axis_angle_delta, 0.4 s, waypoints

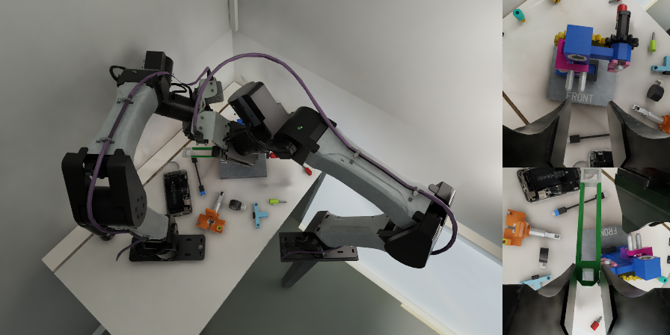R 168 28 232, 27 66 -70, 96 -11 26, 25. L 267 71 189, 10 -81 -58, -99 -14 2, 40. Camera -192 -8 837, 47 -2 -88, -2 -100 1

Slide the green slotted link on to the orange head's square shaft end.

right position: 0.2 -6.8 1.9; rotation: -0.51 0.21 -0.83 13.7; gripper: 1.1
left position: -3.2 1.2 -0.4; rotation: 0.32 0.18 0.93 14.2; gripper: 4.0
